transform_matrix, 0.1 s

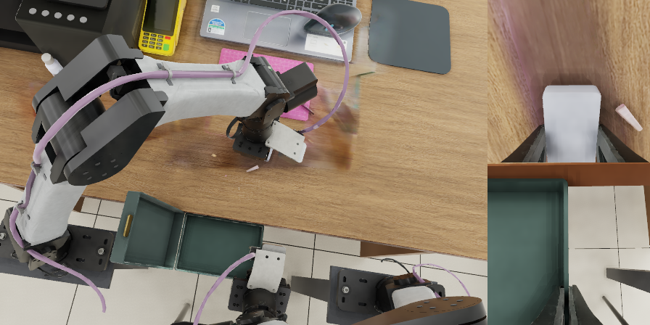R 12 -67 -13, 58 1 -82, -1 -100 -1, 3. L 255 -26 19, -3 -9 -100, -98 18 2, 33. Camera 3 11 705, 30 -2 -95, 15 -99 7
right matrix: 0.817 -0.011 0.576 0.012 -0.017 -1.000 0.005 -0.067 0.576 -0.015 -0.817 -0.013; gripper: 0.003
left matrix: -0.182 -0.983 -0.034 0.255 -0.979 0.184 -0.089 -0.026 0.094 0.017 -0.995 0.019; gripper: 0.033

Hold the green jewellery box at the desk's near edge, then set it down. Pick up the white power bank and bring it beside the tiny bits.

right matrix: 0.812 -0.036 0.583 0.013 -0.034 -0.999 -0.015 -0.070 0.583 -0.007 -0.813 -0.013; gripper: 0.000
left matrix: -0.183 -0.982 -0.036 0.255 -0.979 0.185 -0.082 -0.026 0.087 0.020 -0.996 0.025; gripper: 0.047
